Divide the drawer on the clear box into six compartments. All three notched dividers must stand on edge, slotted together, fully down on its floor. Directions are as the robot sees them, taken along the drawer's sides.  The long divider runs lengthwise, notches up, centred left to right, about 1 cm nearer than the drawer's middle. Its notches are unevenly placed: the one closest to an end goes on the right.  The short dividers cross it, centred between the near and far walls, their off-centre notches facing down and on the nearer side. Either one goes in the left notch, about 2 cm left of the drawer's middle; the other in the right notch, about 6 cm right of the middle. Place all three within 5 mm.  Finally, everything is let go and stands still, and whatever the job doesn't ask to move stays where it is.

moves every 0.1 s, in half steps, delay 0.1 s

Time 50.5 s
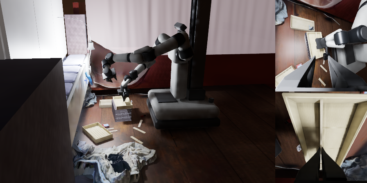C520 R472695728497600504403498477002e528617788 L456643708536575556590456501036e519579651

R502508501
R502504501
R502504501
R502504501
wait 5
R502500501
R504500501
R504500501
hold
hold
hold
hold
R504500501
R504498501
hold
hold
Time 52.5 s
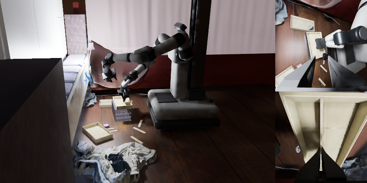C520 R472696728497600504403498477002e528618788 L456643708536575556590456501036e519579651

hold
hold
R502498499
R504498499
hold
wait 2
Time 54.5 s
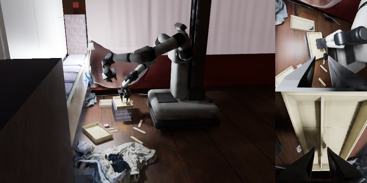C520 R473696728498600505403499477036e528617789 L456643708536575556590456501036e519579651

hold
R499484498
R499470498
R498448499
R494432502
R495442504
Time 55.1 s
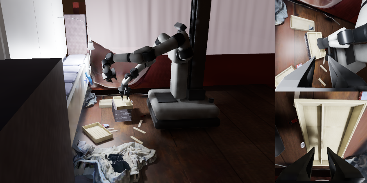C520 R474687727498600503403499476036e527614790 L456643708536575556590456501036e519579651

R495460504
R501482504
R501494502e494484502
Re496488501
R494496502
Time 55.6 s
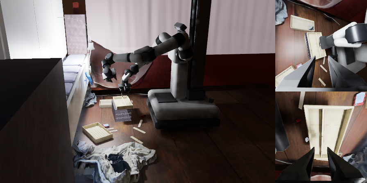C520 R475683727500600503403500475036e526610792 L456643708536575556590456501036e519579651

R492496502
R492496502
R492496502
R492496502
R492496502
R496498501
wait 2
R508498477499496502507
R520498451498490501507
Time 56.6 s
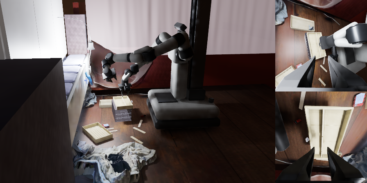C520 R475682727498600504403499476039e525610790 L456643708536575556590456501036e519579651

R535498418499482498500
R544496388498476499500
R547500379498474499500
R546508383498474499500e464502423
R545520386498472499500e469504419
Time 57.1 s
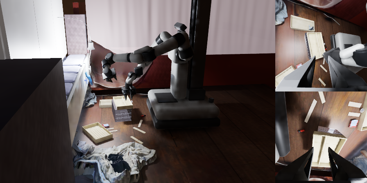C520 R486684703499600503410501457042e520613778 L456643708536575556590456501036e519579651

R539524385496472499500
R536544390496472499500
R537562396496470499500
R541584410497472497500
R536588415497474497500
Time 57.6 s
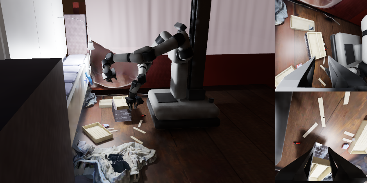C520 R493697679499600502422500437042e518619759 L456643708536575556590456501036e519579651

R529586432497478497500
R526582445497482497500
R516562469498492499500
R512542484
R506518490
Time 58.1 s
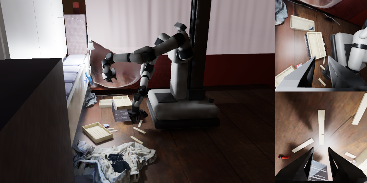C520 R497716670500600501430501429042e522627747 L456643708536575556590456501036e519579651

R503502489
R502498493
R503500495
R503500495
R503500495
R503500495
R503500495
R501500496
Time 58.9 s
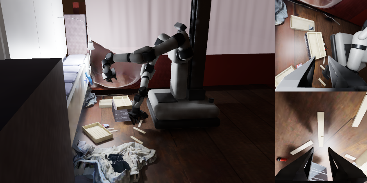C520 R498716669500600501430501429042e523628746 L456643708536575556590456501036e519579651

R501498496
hold
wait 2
R503512497500500500495
R505522496500498500495
R507528496
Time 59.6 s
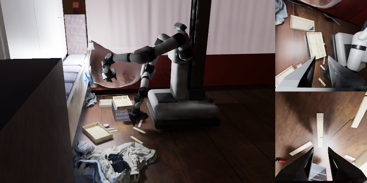C520 R498719669500600501431500428038e524629744 L456643708536575556590456501036e519579651

R507526496
R507526494
R509526493
R505522496
R503516497
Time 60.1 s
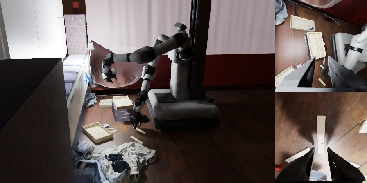C520 R499725668500600501431500428038e526631741 L456643708536575556590456501036e519579651

R499508498
hold
hold
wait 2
R500504500500500500494
R500506500500500500494
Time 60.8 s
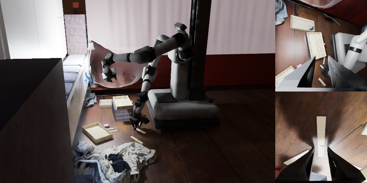C520 R499726668500600500431500428034e526632740 L456643708536575556590456501036e519579651

R500504500500500500488
R500502500500500500488
R502502499500500500488
R502502501500500500488
R501502502502500499490
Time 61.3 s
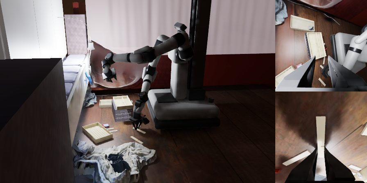C520 R499726667500600500431500428017e527632740 L456643708536575556590456501036e519579651

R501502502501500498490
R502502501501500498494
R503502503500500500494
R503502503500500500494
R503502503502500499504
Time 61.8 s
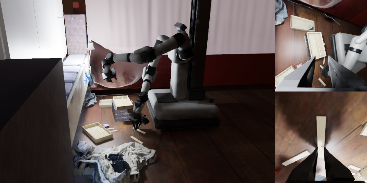C520 R499726667500600500431500428017e526631741 L456643708536575556590456501036e519579651

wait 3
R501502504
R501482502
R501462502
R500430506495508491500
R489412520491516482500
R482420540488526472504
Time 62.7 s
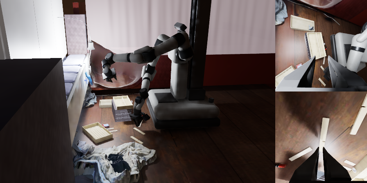C520 R500712666509599493426502432009e524629747 L456643708536575556590456501036e519579651

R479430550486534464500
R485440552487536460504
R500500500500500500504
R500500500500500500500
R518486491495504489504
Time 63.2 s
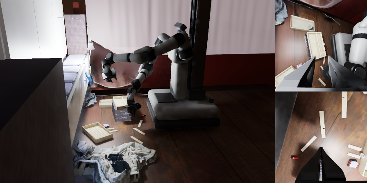C520 R499706671523596486419511443000e522627757 L456643708536575556590456501036e519579651

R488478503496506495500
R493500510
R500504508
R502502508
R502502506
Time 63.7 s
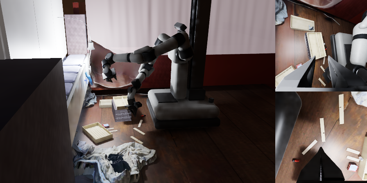C520 R496702670523596482417510445000e522628756 L456643708536575556590456501036e519579651

R502500506
R502500506
R504510499506496507540
R507518494511492516540
R511532487517488524529
R510530468517486531508
R508540469514488527500
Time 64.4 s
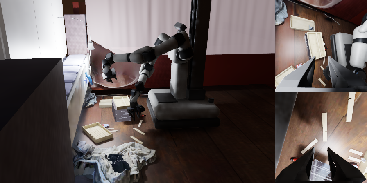C520 R499710670510599496420506440038e523628751 L456643708536575556590456501036e519579651

R504548476510490522500
R503544489505496511500
R507534494
R501516498
R499502496
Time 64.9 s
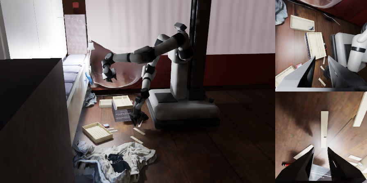C520 R500719669501600502422502437038e525630743 L456643708536575556590456501036e519579651

R498496494
R498496494
R497496497
R497498497
hold
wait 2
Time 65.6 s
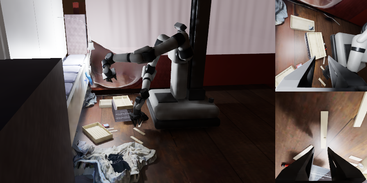C520 R500719668500600501422501437038e526631742 L456643708536575556590456501036e519579651

hold
R500508492
R500520485501498502500
R503528482
R506528484
R505520488
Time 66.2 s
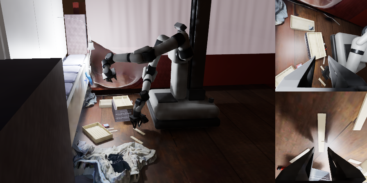C520 R499724665499600501423500436038e527631738 L456643708536575556590456501036e519579651

R505516495
R504510499
R502506501
hold
hold
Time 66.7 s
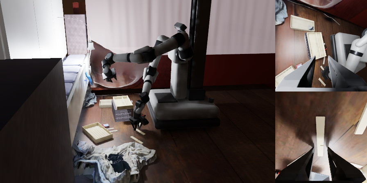C520 R500725664499600501423500436038e528632736 L456643708536575556590456501036e519579651

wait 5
R501502502500500500494
R501504502500500500494
R501506502500500500491
R499506502502500499495
R499504498
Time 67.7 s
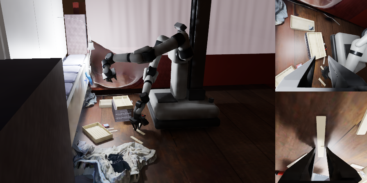C520 R499726664499600502423500436027e528632735 L456643708536575556590456501036e519579651

R501504498
R502504501
R502504501
R502504501
R502504501
R503504503
R502504501
R502504501
R502504501
R503504503
R503504503
R502504501
R504502499
R503504503
R503504503
R502506501
R504504499499500498494
R503506503499500498494
